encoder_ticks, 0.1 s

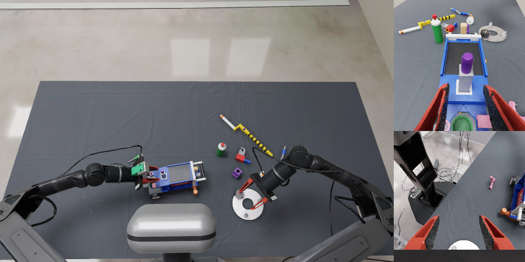R joints 43 112 -53 45 -73 113, 259 -226 286, -41 62 -67, 85 52 -5, 62. L joints -20 127 -59 -6 24 31, 390 108 173, 14 -86 -49, -99 -16 0, 39. Camera 65 -30 1208, 45 -3 -89, -3 -100 2
2537,3318,1440,2562,1216,3333,62,1819,3491,1379,1977,2320,2400,39

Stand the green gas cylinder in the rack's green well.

2555,3318,1441,2576,1210,3342,62,1813,3482,1384,1971,2321,2404,39
